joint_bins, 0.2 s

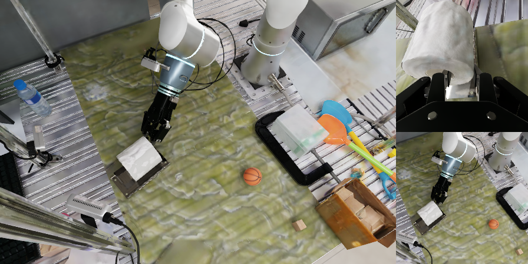R joints -50 -94 84 119 41 135 -96, 572 119 60, 68 46 -57, 23 -88 -42, 35. Camera 614 506 891, -24 -38 -89, -88 48 4

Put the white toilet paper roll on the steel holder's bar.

128 128 128 128 128 128 128 134
